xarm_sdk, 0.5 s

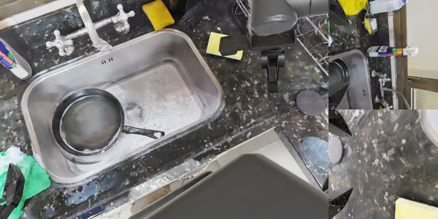R 293 -421 207, -27 -33 -91, 79 -62 -1, 101. L 371 337 314, 92 -25 -29, -26 -97 1, 108. Camera 146 24 821, 31 -15 -94, -45 -89 0
right.set_servo_cartesian([293.1, -421.1, 206.9, -179.6, 25.2, 52.0])
right.set_gripper_position(797)
left.set_servo_cartesian([371.2, 336.9, 314.4, 177.8, -73.3, -12.8])
left.set_gripper_position(850)

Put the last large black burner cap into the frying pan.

right.set_servo_cartesian([229.4, -458.9, 205.2, -179.6, 27.8, 47.0])
right.set_gripper_position(794)
